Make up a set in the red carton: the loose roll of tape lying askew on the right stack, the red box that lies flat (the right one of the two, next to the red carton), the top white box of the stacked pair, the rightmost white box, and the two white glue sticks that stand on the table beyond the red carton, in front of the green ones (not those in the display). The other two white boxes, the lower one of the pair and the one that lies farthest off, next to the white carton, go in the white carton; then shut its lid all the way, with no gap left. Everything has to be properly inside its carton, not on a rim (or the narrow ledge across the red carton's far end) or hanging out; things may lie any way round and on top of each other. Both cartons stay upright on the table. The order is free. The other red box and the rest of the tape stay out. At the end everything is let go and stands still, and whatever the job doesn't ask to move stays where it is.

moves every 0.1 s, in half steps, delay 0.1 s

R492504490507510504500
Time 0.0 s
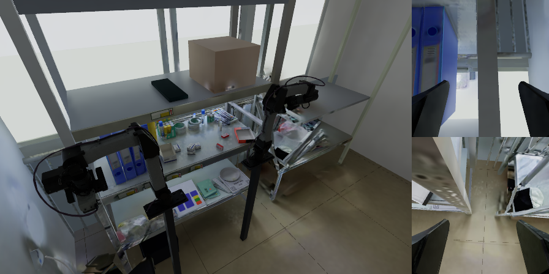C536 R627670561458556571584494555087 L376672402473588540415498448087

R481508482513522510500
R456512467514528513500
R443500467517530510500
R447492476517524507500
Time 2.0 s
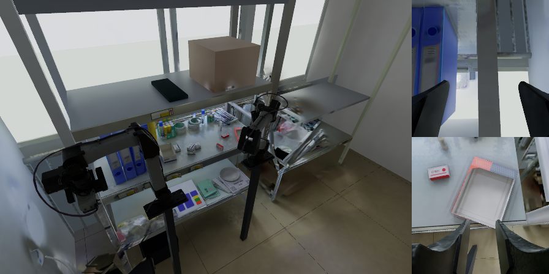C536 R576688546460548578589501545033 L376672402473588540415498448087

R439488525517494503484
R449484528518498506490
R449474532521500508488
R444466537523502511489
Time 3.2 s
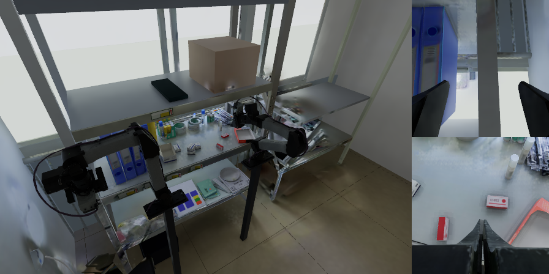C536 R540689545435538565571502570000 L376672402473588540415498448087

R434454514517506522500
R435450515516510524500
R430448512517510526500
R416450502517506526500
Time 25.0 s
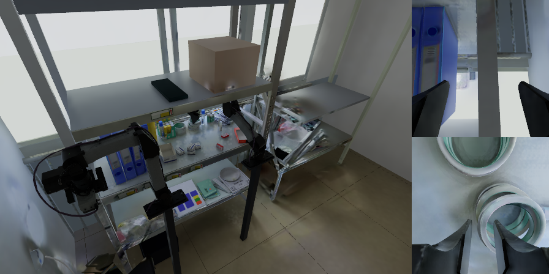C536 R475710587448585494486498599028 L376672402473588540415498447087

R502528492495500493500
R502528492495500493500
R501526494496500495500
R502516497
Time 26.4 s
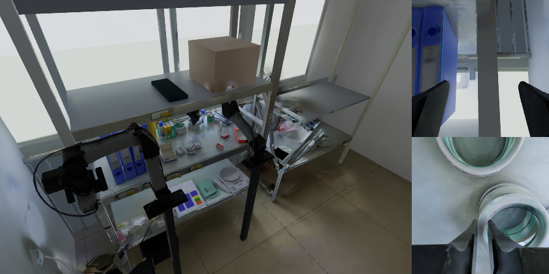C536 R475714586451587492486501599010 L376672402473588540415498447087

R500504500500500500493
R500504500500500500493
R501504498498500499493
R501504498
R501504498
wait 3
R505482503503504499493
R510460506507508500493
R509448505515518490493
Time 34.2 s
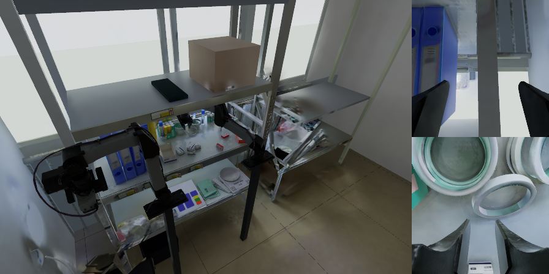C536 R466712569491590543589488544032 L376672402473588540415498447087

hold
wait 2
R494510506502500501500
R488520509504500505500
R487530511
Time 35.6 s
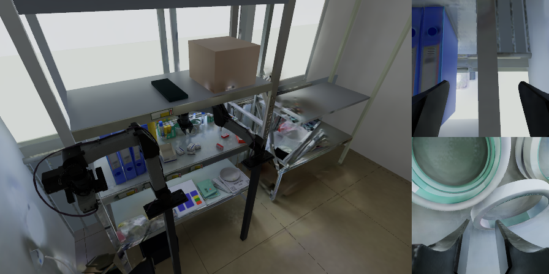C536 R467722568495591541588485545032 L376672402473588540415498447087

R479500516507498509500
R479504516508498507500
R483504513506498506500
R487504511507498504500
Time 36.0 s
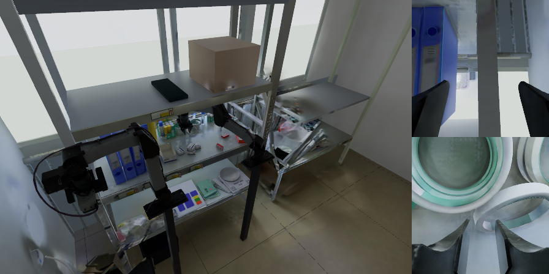C536 R466722569493591542588486545032 L376672402473588540415498447087

R488504512505498503500
R489504510505498503500
R491500511505498503500
R489502510505498503500
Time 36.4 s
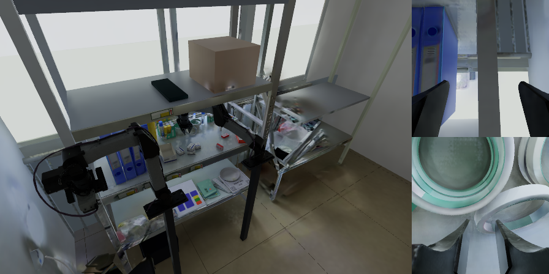C536 R465723569492590542589487545032 L376672402473588540415498447087

R492502509
R496502507
R499502506
R502504504
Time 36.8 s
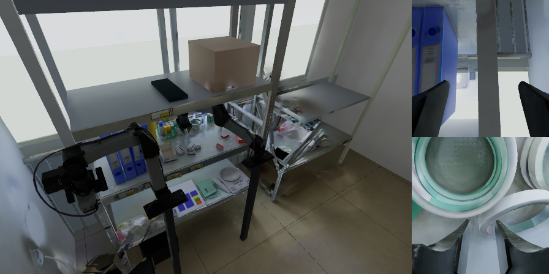C536 R464722570490590543588488545032 L376672402473588540415498447087

R502504504
R502504501
hold
hold
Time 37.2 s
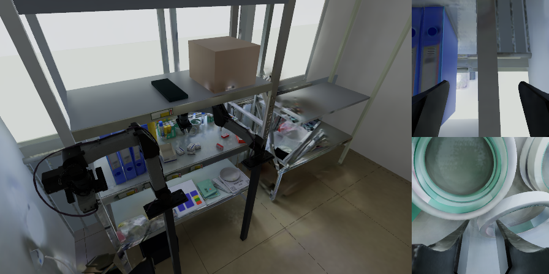C536 R464723570491589544588487545032 L376672402473588540415498447087

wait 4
R499500502
R498502503
hold
R496496502
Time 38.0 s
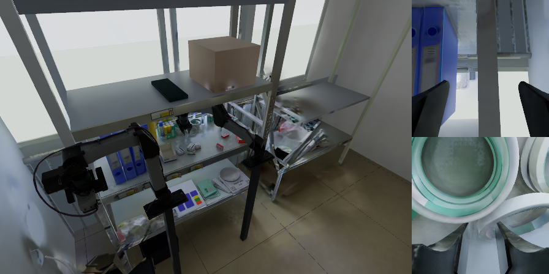C536 R464724570492590543588486545032 L376672402473588540415498447087

R496488502501500503468
R496484502501500503468
R496484502502500504485
R497486501500502504488
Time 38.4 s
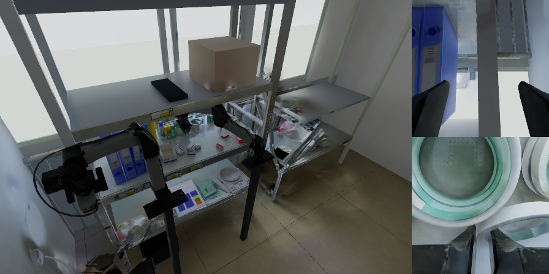C536 R464725570492590544588486546013 L376672402473588540415498447087

R497488501500502504488
R497488501500502504488
R497488501
R497488501
R497488501
R497488501
R497488501
R497488501
R497490501
R497490501
R497490501
R497490501
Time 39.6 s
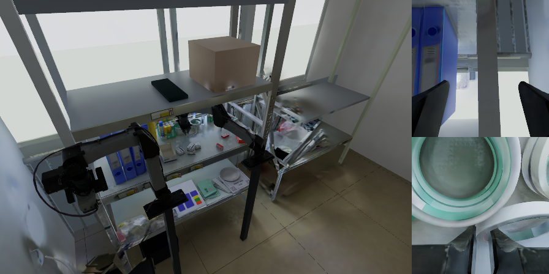C536 R464725570492590544588486545013 L376672402473588540415498447087

R497490501
R497490501
R498492499
R500496500
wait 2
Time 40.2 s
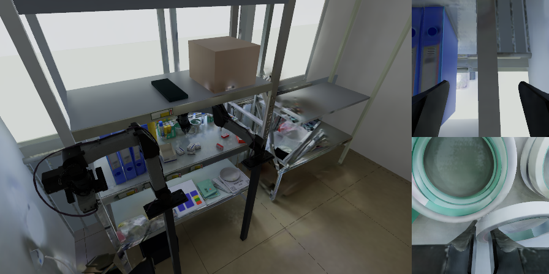C536 R464723570491589544588487545013 L376672402473588540415498447087

R500508500
R500508500
R500506500
R500506500
R500506500
R500506500
R506490490499498497490
R511474481
R519456479504498493490
R527436478511498490490
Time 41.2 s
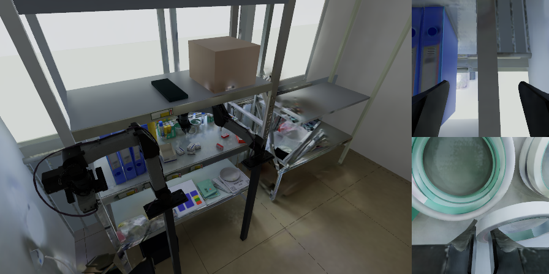C536 R464723570491590544588487545013 L376672402473588540415498447087

R519426472521492484490
R514428460530486476490
R504438442537478468490
R499440434542474464490
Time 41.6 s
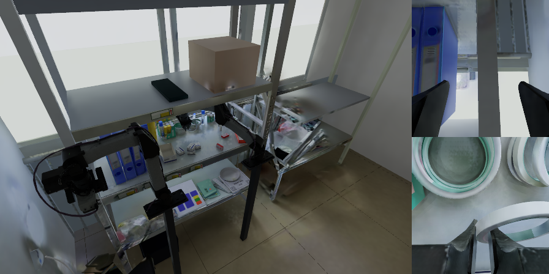C536 R465714567492586550587481546013 L376672402473588540415498447087

R498430436546472465490
R500426444550474467490
R508432447551476465490
R512432444552476463490
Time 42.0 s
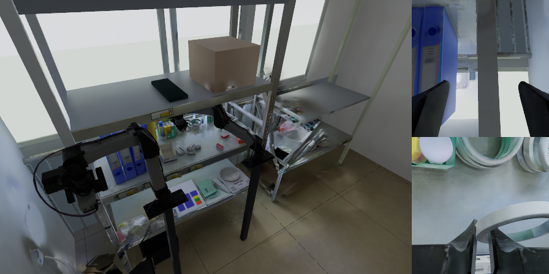C536 R461708555494577563577463552013 L376672402473588540415498447087

R511432437552474463490
R513432431551474465490
R513442454541480470490
R518452453538482471490
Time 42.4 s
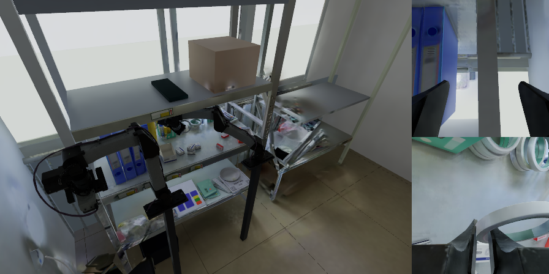C536 R459703542493565576564445553013 L376672402473588540415498447087

R521456448539480469490
R523462458535484472490
R521470440533480471490
R519472428533476471490
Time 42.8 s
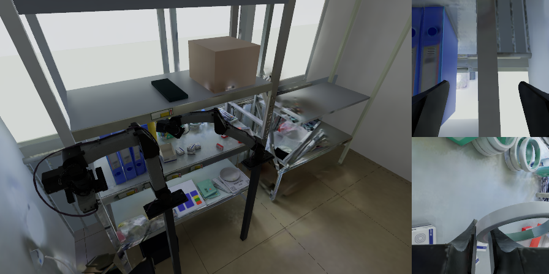C536 R459700534491557582555434551013 L376672402473588540415498447087

R521476448530482473490
R534472450527478474490
R545466459527478474490
R562470469524476470490
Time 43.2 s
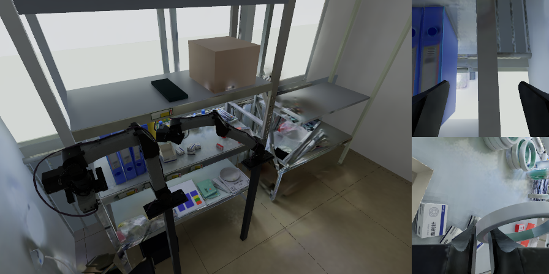C536 R462702523488552585542425551013 L376672402473588540415498447087

R557468478520476477490
R566472495514476476490
R571476509510476476490
R550478513508482482490
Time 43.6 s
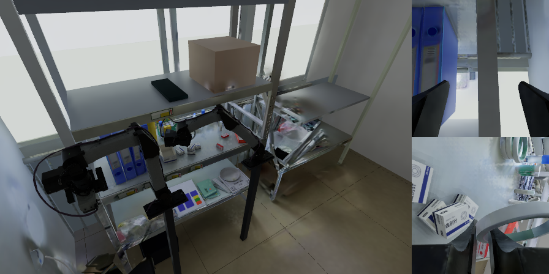C536 R474701521487551585526419552013 L376672402473588540415498447087

R550482518504482481490
R555492521500482479490
R574498525497480473490
R577496531496482472490
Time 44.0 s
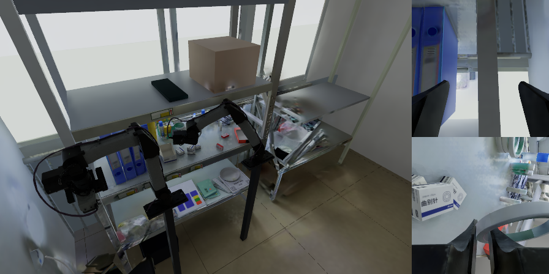C536 R484700523485552584515417554013 L376672402473588540415498447087

R573496534493482473490
R576500536491482472490
R558502527494484475490
R558506527492482474490
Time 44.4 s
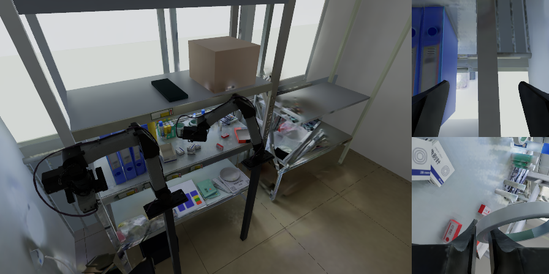C536 R497700528486559580502420559013 L376672402473588540415498447087

R563512528491482472490
R578516534490480466490
R562512529491484472490
R560512528491482472490
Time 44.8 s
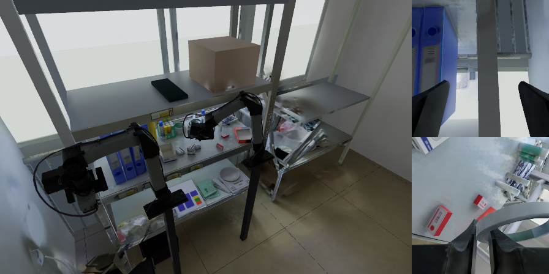C536 R508702533489565575490424564013 L376672402473588540415498447087

R563516528488480470490
R579520535486478464490
R559512525489482471490
R557512526488480472490
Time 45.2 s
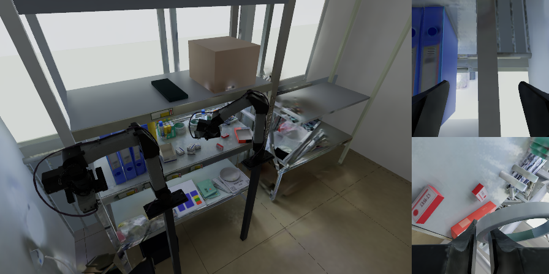C536 R519704538493571570479431569013 L376672402473588540415498447087

R561514526486476473490
R581518536482476468490
R561512526486478473490
R554510522486474473490
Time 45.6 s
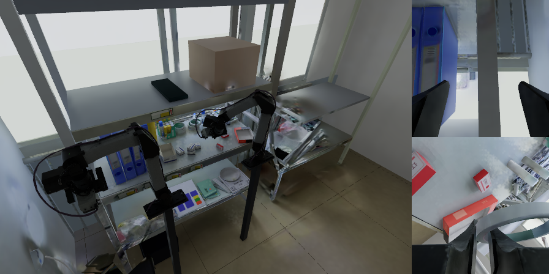C536 R530705544497577564469439573013 L376672402473588540415498447087

R562514520482472471490
R580516526479472469490
R586512527476470470490
R585514522473464470490
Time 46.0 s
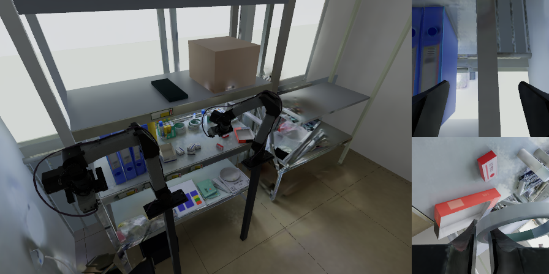C536 R540705549499582557460447575013 L376672402473588540415498447087

R588516517472462469490
R564518505476466474490
R563520502475470476490
R570524504473476479490
